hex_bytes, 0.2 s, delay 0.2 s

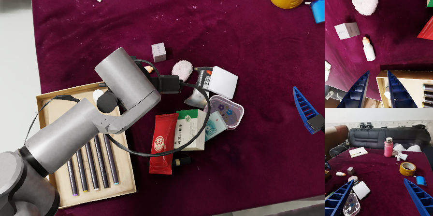R 327 755 249, -47 24 85, 88 3 47, 102. L -81 918 300, -7 95 31, 4 32 -95, 36. Camera 1010, 0 97 25, 100 0 0

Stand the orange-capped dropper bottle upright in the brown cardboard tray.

8008008008008008000008177F57FF8027FE7F4A53
